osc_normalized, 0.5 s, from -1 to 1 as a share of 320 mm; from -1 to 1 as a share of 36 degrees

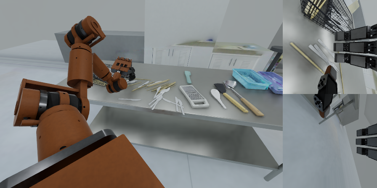R 501 -438 -226, 58 12 -81, -14 99 5, 114, tips -129 -30 147, -227 -163 111, -204 -195 108, -176 -221 95. L 513 819 50, 4 9 -100, 0 100 9, 25, tips -134 67 122, -123 96 121, -98 120 121, -73 144 110. Base. Head 53 35. Camera 57 44 513, 50 65 -57, 80 -60 0

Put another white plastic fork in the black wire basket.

[0.000, 0.000, 0.000, 0.000, 0.000, 0.000, -1.00, 0.000, 0.000, 0.000, 0.000, 0.000, 0.000, 0.000, 0.000, 0.000, 0.000, 0.000, 0.000, -0.012, 0.035, -0.091, -0.008, -0.007, -0.007, 0.60, 0.000, 0.000, 0.000, 0.000, 0.000, 0.000, 0.000, 0.000, 0.000, 0.000, 0.000, 0.000, 0.000, 0.000, 0.002, 0.000, 0.000]
